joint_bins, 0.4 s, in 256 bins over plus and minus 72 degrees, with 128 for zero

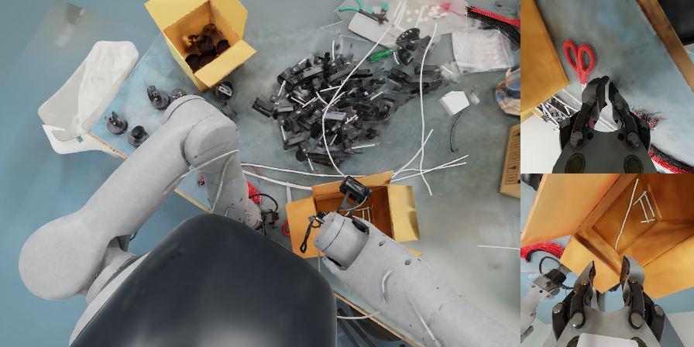R joints -119 72 120 -132 99 37 -3, 315 -143 217, 24 -1 -97, -3 -100 0, 44. L joints 164 100 -116 -111 45 22 -24, 247 -7 16, 22 -37 -90, -61 67 -42, 0. Camera 194 7 1017, 16 10 -98, 53 -85 0

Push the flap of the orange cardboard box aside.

128 128 128 128 128 128 128 94 128 128 129 126 132 135 125 0
